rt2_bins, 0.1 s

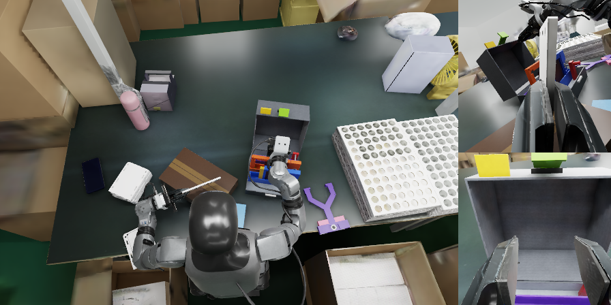R 394 -221 225, 95 -17 -27, -19 -98 -3, 45. L 231 130 166, 24 -94 25, -88 -32 -34, 6. Camera -131 -30 1120, 47 0 -88, -5 -100 -2

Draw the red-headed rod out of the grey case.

0 125 126 127 128 128 128 115 128 128 128 128 128 128 255
